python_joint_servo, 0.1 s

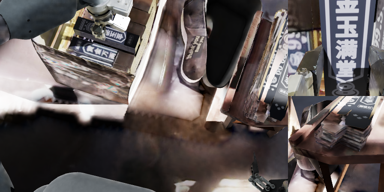R joints -126 71 61 123 31 7 -28, 297 -331 382, 92 25 -28, 26 -97 -1, 101. L joints -21 -56 77 -70 -14 29 66, 555 195 276, 0 -1 -100, -100 10 0, 42. Camera 95 -34 1465, 24 6 -97, 23 -97 0
right.servo_j([-2.198, 1.242, 1.067, 2.155, 0.542, 0.119, -0.494])
right.gripper.move(0.101)
left.servo_j([-0.370, -0.979, 1.337, -1.218, -0.247, 0.506, 1.153])
left.gripper.move(0.042)

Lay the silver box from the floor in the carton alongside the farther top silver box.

left.servo_j([-0.366, -0.980, 1.337, -1.218, -0.247, 0.507, 1.150])
left.gripper.move(0.037)
